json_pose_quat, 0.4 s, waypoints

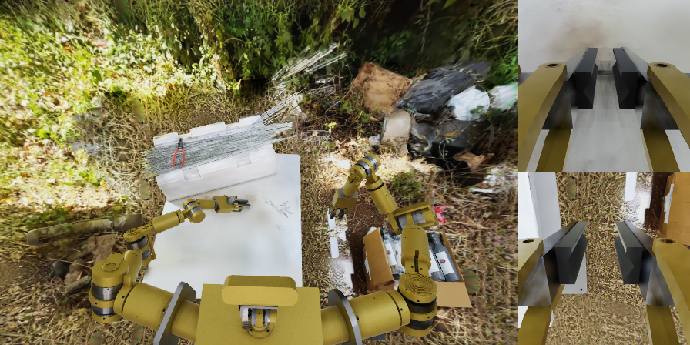R 447 -341 199, 0 0 -100, 1 -100 0, 25. L 589 99 20, 37 -64 -67, -87 -50 0, 14. Camera -131 -9 1462, 54 3 -84, 3 -100 -1
{"right": {"position": [0.447, -0.341, 0.199], "rotation": [0.002, 1.000, 0.003, -0.002], "gripper": 0.025}, "left": {"position": [0.589, 0.099, 0.020], "rotation": [0.203, 0.791, -0.458, 0.351], "gripper": 0.014}}

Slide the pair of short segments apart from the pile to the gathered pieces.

{"right": {"position": [0.447, -0.340, 0.199], "gripper": 0.026}, "left": {"position": [0.563, 0.146, 0.018], "rotation": [0.192, 0.800, -0.459, 0.336], "gripper": 0.015}}
